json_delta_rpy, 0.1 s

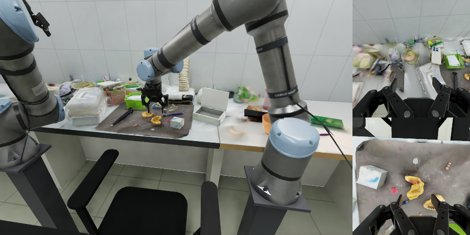R 365 3 52, 0 0 -100, -6 100 0, 73. L 374 556 423, 50 2 -87, -2 -100 -3, 88. Camera -445 -232 484, 86 13 -49, 15 -99 0

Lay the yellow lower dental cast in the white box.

{}
